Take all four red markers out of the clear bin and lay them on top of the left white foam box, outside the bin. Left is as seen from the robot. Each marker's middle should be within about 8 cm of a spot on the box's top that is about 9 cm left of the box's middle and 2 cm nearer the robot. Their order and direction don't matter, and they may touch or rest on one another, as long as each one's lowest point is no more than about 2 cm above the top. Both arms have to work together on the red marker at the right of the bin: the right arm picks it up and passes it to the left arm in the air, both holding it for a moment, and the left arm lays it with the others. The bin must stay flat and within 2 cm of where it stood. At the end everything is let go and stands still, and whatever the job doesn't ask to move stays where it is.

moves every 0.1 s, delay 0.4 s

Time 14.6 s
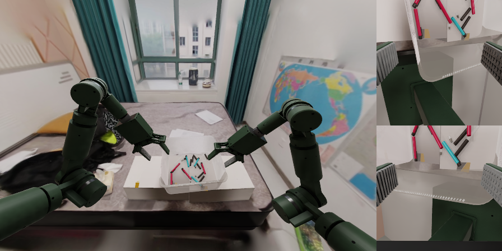C533 R532616349447584513585553503086e598607306 L470611351542590506591458498087e409594315 E500534

B519496500
B519496501
B519496501
B519496500
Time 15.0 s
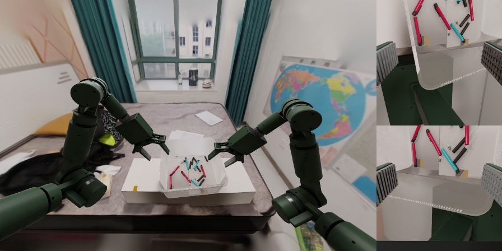C533 R530617350447584513585553504086e596608308 L469611352542590506591458498087e407594315 E500534

B519496500
B519496501
B519496501
B519496500
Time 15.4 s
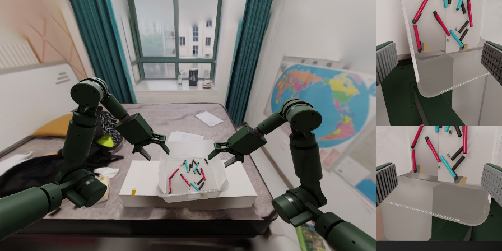C533 R531616352447584513585553504086e598607310 L470610354542590506591458499087e408593317 E500534

B519495500
B519495501
B519495501
B519496500
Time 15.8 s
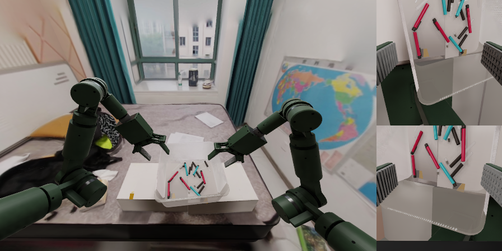C533 R531614346447584513585553503086e597604303 L470608349542590506591458498087e408591312 E500534

B519496500
B519496501
B519496501
B514497500
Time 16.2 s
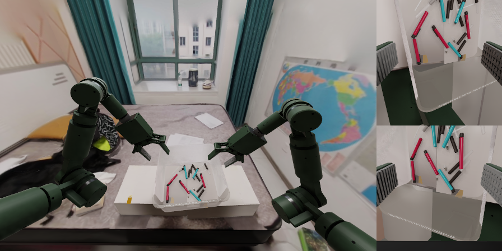C532 R531612350447584514585553503086e597603307 L470606353542590506591458497087e408589316 E500534

B509497500
B505498500
hold
hold
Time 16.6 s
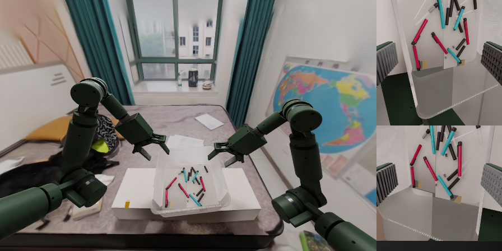C534 R529616348447584513585553503086e595607305 L468610351542590506591458498087e406594314 E500534

hold
E500581
E500581
E500539
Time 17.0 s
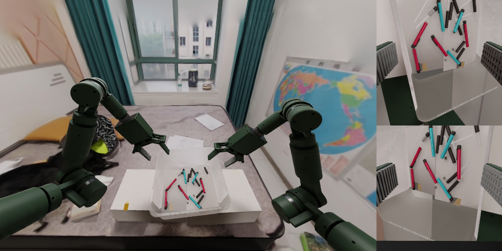C533 R532613349447584513585553503086e598604306 L471608352542590506591458498087e409591315 E500536

E500506
hold
hold
R500500500500500500460
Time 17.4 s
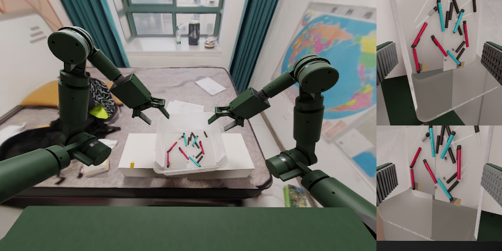C548 R531610349447584513585553504086e598601307 L470604351542590506591458499087e409587314 E500549

R500500500500500500460
R500500500500500500460
R500500500500500500469
R500500500500500500488
hold
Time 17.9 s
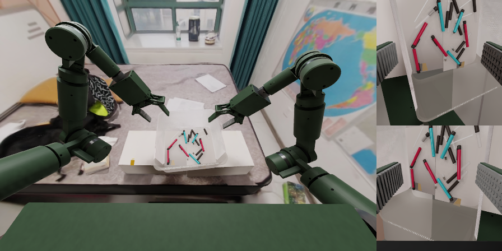C550 R531610349447584513585553504067e598600307 L470604351542590506591458499087e409587314 E500550

hold
hold
hold
hold
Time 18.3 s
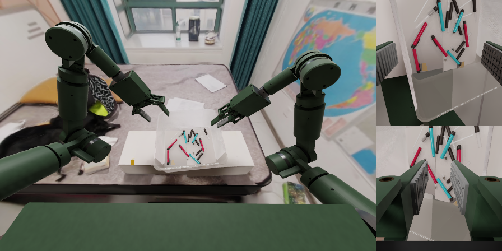C550 R531610349447584513585553504026e598600307 L470604351542590506591458499087e409587314 E500550

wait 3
R497506499499499498500e496500500
R488522497497498493500e486499499
R479540495494496486500e474497498
R476552491493494481500e465494497
R479557488495493477500e461494494
R486553487497493476500e461493492
R493545488499494477500e463493490
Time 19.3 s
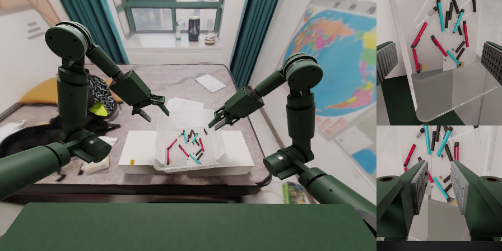C550 R528616348454588509589546504026e593600306 L470604351542590506591458499087e409587313 E500550

R499531491500495482500e472495491
R501518495500497489500e482496494
R500506498500499496500e493499497
hold
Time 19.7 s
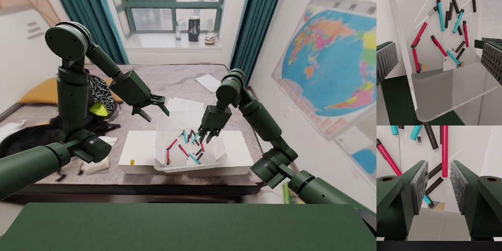C550 R521639343486599500598514511026e578597304 L470604351542590506591458499087e409587313 E500550

hold
hold
hold
R500506500
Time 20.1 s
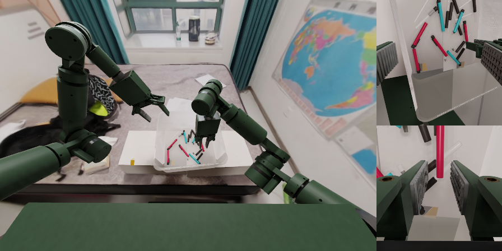C550 R521646342500600500599500514026e571596301 L470604351542590506591458499087e409587313 E500550

R501511500
R501511500
R500509500
R500507500
R501506500
R501505500
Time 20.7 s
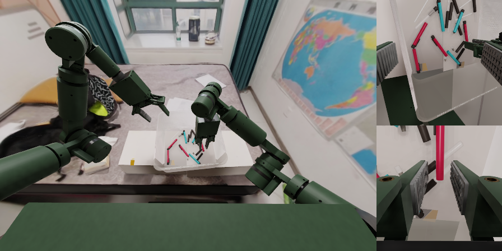C550 R521649342500600500599500515026e571597301 L470604351542590506591458499087e409587313 E500550

R500504500
R500502500501500500481
R500501500501500500481
R500501499500500500490
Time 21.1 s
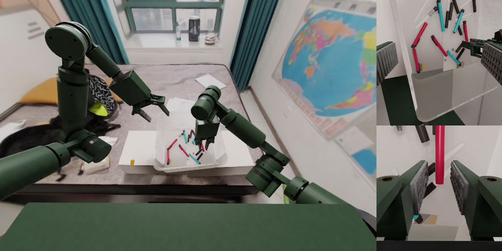C550 R521652342500600500599500515026e572599300 L470604351542590506591458499087e409587313 E500550

hold
hold
hold
R500494500
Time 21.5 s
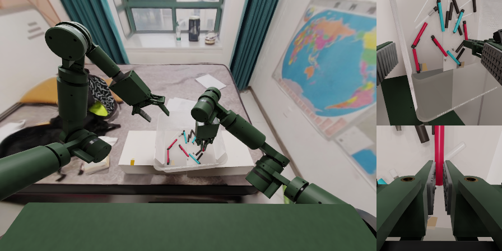C550 R521652342500600501599500515008e572599300 L470604351542590506591458499087e409587313 E500550

R500488500
R500486501
R500486500
R499486500
R499486500
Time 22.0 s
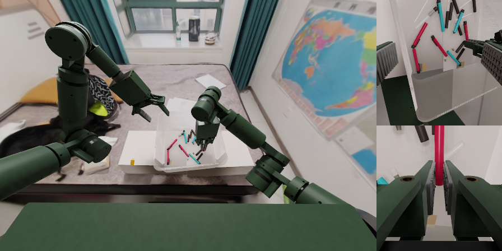C550 R521651341500600500599500515008e572599300 L470604351542590506591458499087e409587313 E500550

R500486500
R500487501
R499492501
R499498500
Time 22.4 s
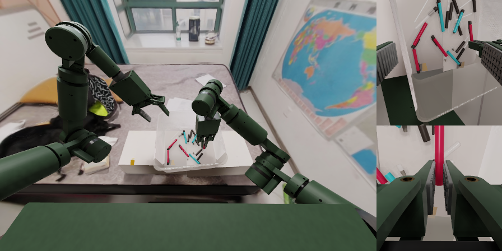C550 R521645341500600500599500515008e571595302 L470604351542590506591458499087e409587313 E500550

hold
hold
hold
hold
